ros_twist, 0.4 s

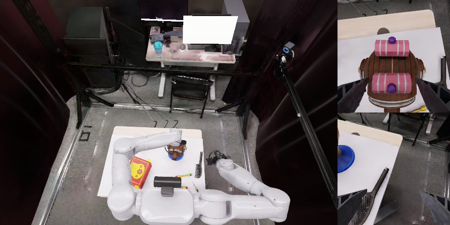R 368 -308 202, 57 13 -81, 26 -97 3, 78. L 445 -43 241, 26 -4 -97, -14 -99 1, 68. Camera -105 -16 1518, 54 3 -84, 4 -100 -1

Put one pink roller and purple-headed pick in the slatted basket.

right_twist: {linear: {x: 0.000, y: 0.000, z: 0.000}, angular: {x: 0.00, y: 0.00, z: 0.00}}
right_gripper: {position: 0.078}
left_twist: {linear: {x: 0.001, y: 0.001, z: -0.009}, angular: {x: -0.01, y: 0.00, z: 0.00}}
left_gripper: {position: 0.027}
